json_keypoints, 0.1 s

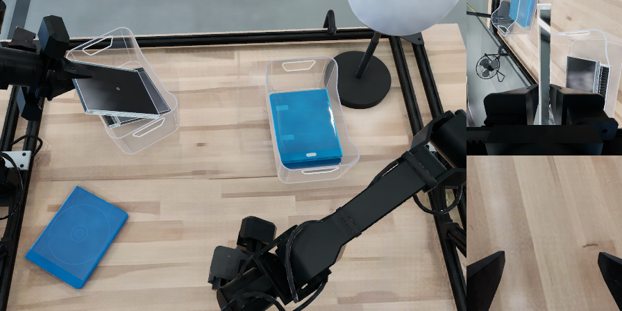R -208 -9 53, 11 45 -89, 97 -25 0, 71. L 121 241 219, 26 -72 -64, -32 56 -76, 10. Camera -309 -14 808, 41 -1 -91, -4 -100 -1
{"right": {"points": [-222.0, -62.8, 159.1, -252.6, 2.4, 52.8, -164.1, -20.0, 52.8]}, "left": {"points": [89.9, 328.2, 296.6, 115.6, 250.0, 207.9, 125.5, 232.9, 231.1]}}

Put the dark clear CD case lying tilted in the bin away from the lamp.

{"right": {"points": [-221.8, -62.7, 159.1, -252.0, 2.3, 52.8, -164.4, -19.9, 52.7]}, "left": {"points": [133.4, 341.6, 284.2, 172.0, 270.4, 195.1, 178.9, 258.6, 209.7]}}
